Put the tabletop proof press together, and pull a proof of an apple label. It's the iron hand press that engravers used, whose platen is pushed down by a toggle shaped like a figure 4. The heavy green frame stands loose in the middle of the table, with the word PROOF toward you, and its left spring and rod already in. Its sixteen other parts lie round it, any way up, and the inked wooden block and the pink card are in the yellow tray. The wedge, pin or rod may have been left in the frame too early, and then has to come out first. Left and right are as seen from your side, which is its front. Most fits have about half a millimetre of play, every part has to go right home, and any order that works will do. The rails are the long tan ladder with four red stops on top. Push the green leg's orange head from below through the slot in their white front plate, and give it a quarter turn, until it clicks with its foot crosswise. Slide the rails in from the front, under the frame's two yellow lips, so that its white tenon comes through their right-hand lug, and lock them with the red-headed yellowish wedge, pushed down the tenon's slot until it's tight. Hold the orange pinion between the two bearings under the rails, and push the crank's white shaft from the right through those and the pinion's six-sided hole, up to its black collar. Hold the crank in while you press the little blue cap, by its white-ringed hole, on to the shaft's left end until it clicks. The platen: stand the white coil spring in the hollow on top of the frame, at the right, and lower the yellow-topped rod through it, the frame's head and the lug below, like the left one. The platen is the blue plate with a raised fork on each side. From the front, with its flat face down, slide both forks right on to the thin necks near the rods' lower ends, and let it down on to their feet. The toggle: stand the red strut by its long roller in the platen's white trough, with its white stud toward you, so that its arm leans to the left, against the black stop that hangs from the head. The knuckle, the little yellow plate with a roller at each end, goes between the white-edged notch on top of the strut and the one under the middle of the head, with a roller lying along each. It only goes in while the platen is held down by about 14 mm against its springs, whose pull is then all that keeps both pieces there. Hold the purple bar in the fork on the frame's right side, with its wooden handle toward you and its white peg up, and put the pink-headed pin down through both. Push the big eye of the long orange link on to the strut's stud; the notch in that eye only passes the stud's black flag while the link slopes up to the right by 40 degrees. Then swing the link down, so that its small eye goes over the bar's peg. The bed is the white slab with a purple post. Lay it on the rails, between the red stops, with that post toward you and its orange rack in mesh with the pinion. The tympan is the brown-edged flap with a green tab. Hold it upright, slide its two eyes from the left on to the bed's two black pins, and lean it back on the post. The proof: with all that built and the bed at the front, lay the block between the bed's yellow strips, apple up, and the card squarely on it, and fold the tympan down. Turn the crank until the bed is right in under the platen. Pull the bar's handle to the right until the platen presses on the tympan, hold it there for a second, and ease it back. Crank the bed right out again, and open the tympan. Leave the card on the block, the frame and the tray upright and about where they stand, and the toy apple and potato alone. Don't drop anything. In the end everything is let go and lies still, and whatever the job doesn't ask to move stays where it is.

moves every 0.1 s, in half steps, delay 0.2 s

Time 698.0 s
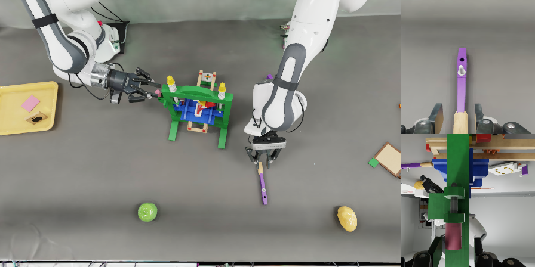C572 R453696364595526484517498599035e361595452 L551745298505571430400500493035e582620412

R502506494
R500500496
R498498498
R496496500
R496496500
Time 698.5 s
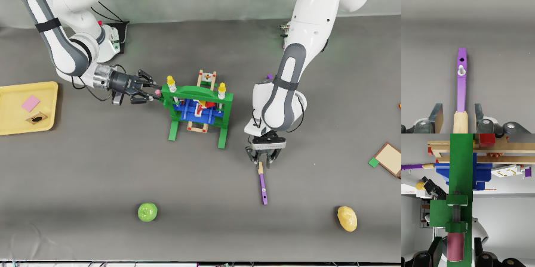C572 R454698363595526483517499598035e362595450 L551745298505571430400500493035e582620412

R496496500
R496496500
R496496500
R496496502
R496498502
R498498502
R498498502
R500496504
R500498504
R500498504
R500496504
R498496504
R498498504
R498498504
R498500504500500500464
R498500504500500500464
R498502504500500500466
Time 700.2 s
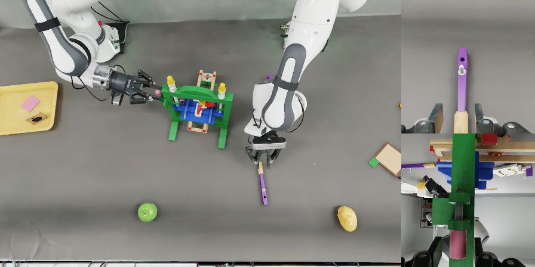C572 R454697362595526483518500598034e362595450 L551745298505571430400500493035e582620412

R498502504500500500482
R498502504500500500483
R498502504500500500483
R498502504
R498502504
R498502504
R498502504
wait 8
R498500504
R500498504
R500492504
R500488504
R500482504
R498478504
R500478504
R500476502
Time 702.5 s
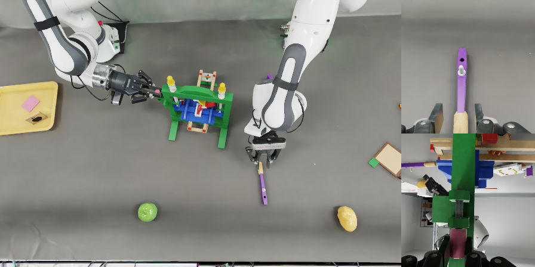C572 R454696362595525483518501598017e362595451 L551745297505571430400500493035e582620411

R500476502
R500476502
R500474502
R500474502
R500478502506500502490
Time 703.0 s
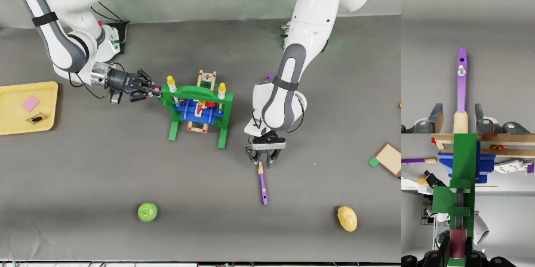C572 R454693362595524482518502598017e361595454 L551745297505571430400500493035e582620411

R500480502506498504490
R500480502506498504490
R502482502504498504490
R502482502504498504490
R502482502504498504490
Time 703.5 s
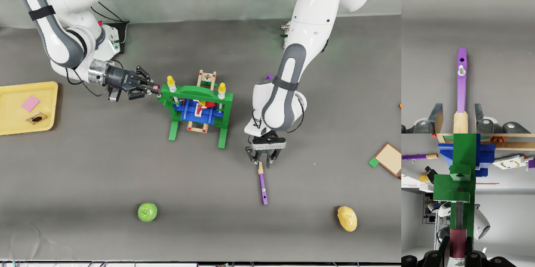C572 R453690362595524481519501598017e360594457 L551745297505571430400500493035e582620411

R502482500506496504490
R502482500506496504490
R502480500506496504490
R502482500504496504490
R502480498504498504490
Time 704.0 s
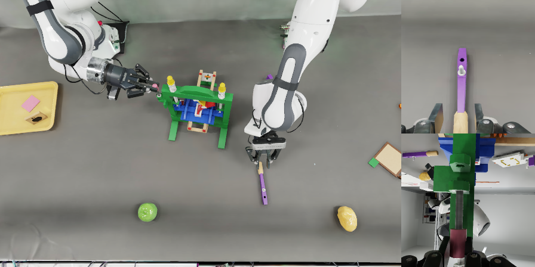C572 R453687363595524481519501598017e360594460 L551745297505571430400500493035e582620411

R502480496504498504490
R502482496504498504490
R504486496504498504490
R504490496504498504490
R504494496504498504490
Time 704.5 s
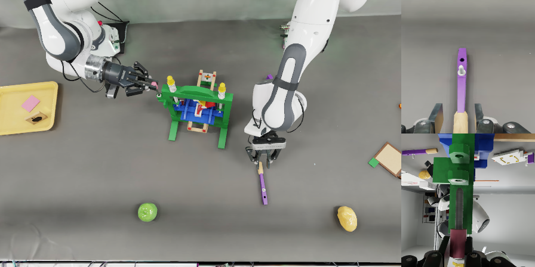C572 R453684363595524481519501598017e359594462 L551745297505571430400500493035e582620411

R504496496506498506490
R504496496506498506490
R506496496504496504490
R506492494
R508492493
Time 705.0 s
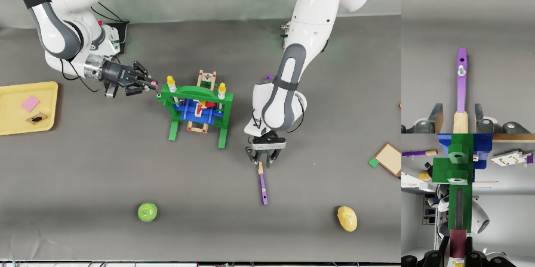C572 R453684363595525482519500598017e359594463 L551745297505571430400500493035e582620411

R507494490
R506498492
R504502494
R504506498
R504508498
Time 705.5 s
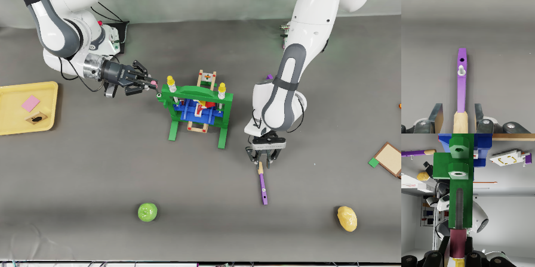C572 R453682363595526483518500598017e359594463 L551745297505571430400500493035e582620411

R502508498
R502508498
R502506498
R500504496
R500502496
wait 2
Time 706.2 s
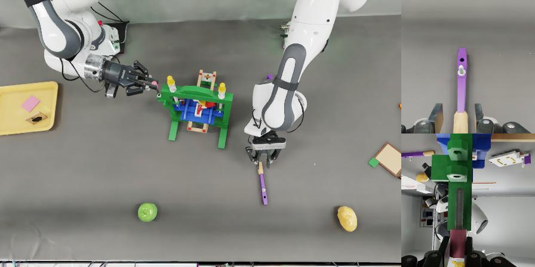C572 R454683363595526483518499598017e359594463 L551745297505571430400500493035e582620411

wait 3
L500506494
L501512488
L502528472
L505542456500502500500
L503554448
